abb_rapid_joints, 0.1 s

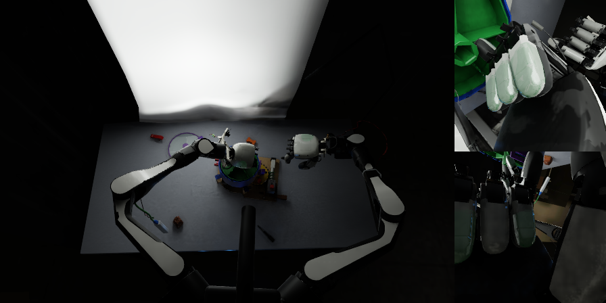R joints -25 -60 98 -84 78 6, 422 -201 148, -60 32 -74, -25 -95 -20, 35, tips 43 100 66, 49 43 74, 19 76 -1, 32 72 -13, 47 73 -29. L joints 12 -71 70 123 -38 -16, 425 16 130, 0 -1 -100, 3 -100 1, 27, tips 14 -97 66, 19 -46 73, 9 -76 -4, 27 -74 -14, 44 -77 -30. Camera -31 42 1209, 42 2 -91, 5 -100 0
T_ROB_R: MoveAbsJ [-24.8,-59.6,97.6,-84.0,77.7,6.3], vmax, fine, tool0;
T_ROB_R: g_MoveTo 35.3;
T_ROB_R: Set_thumb [43.5,100.5,65.8];
T_ROB_R: Set_index [48.5,43.1,74.4];
T_ROB_R: Set_middle [19.3,75.9,-1.1];
T_ROB_R: Set_ring [32.2,72.2,-12.9];
T_ROB_R: Set_little [46.6,72.7,-28.6];
T_ROB_L: MoveAbsJ [11.7,-71.1,70.4,122.7,-38.1,-16.3], vmax, fine, tool0;
T_ROB_L: g_MoveTo 26.8;
T_ROB_L: Set_thumb [13.6,-96.9,66.3];
T_ROB_L: Set_index [19.4,-46.3,72.5];
T_ROB_L: Set_middle [9.0,-75.9,-4.3];
T_ROB_L: Set_ring [27.1,-74.1,-14.2];
T_ROB_L: Set_little [44.3,-77.1,-29.7];

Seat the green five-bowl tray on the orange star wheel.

T_ROB_R: g_MoveTo 40.0;
T_ROB_R: Set_index [48.5,43.9,74.2];
T_ROB_L: MoveAbsJ [12.9,-71.5,70.8,121.5,-37.5,-14.8], vmax, fine, tool0;
T_ROB_L: g_MoveTo 10.6;
T_ROB_L: Set_little [44.4,-77.1,-29.6];
